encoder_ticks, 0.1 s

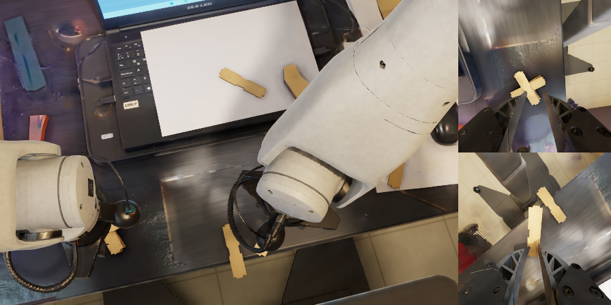R joints -149 86 117 -127 49 21 14, 229 -73 60, 0 1 -100, 66 76 0, 20. L joints 149 53 -107 -125 -55 30 -14, 265 203 56, 0 0 -100, -99 16 0, 35. Camera 102 39 817, 31 -7 -95, -23 -97 0
355,3031,3385,601,2611,2292,2208,20,3743,2652,834,623,1425,2390,1884,35

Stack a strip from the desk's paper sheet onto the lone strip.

349,3068,3396,621,2579,2273,2228,14,3749,2620,830,627,1381,2417,1911,36
